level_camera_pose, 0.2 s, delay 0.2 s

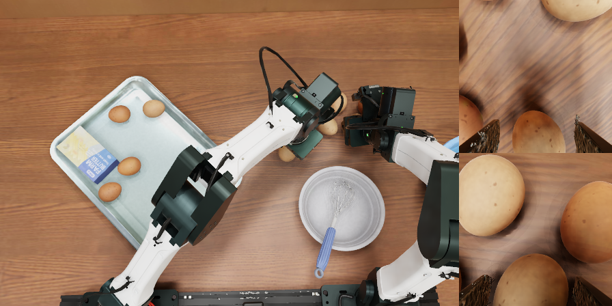R 301 876 386, -9 84 54, 99 1 16, 54. L 144 850 333, 15 98 16, 71 0 -70, 53. Camera 898, -1 94 34, 100 1 0
R575719346491584554599501516054 L536712333515598516571500430053

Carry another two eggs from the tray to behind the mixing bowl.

R575719346491584554599501516053 L530698335517597518571500430052
